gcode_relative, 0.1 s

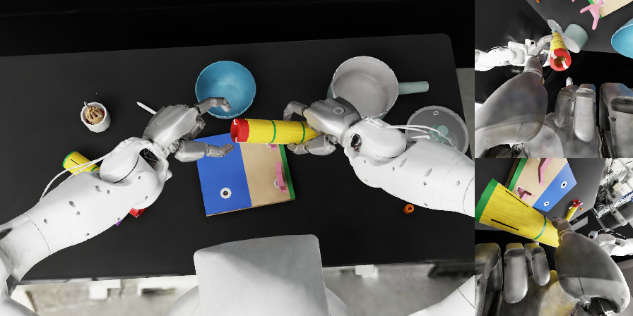R 463 -127 190, 6 49 -87, -100 3 -5, 45, tips -59 -64 200, -56 -121 200, -30 -76 98, -10 -80 92, 9 -86 81. L 465 18 257, 0 -80 -60, 100 -3 5, 69, tips -54 58 196, -54 138 197, -25 80 96, -5 82 91, 13 87 82. Camera 124 27 1283, 26 -3 -96, -11 -99 0

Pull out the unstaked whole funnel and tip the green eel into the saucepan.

T1 G91 G1 X0.0 Y0.0 Z0.0 A0.0 B0.0 C0.0 S36.8
T2 G91 G1 X0.2 Y-4.5 Z-3.3 A0.0 B0.0 C0.0 S72.0
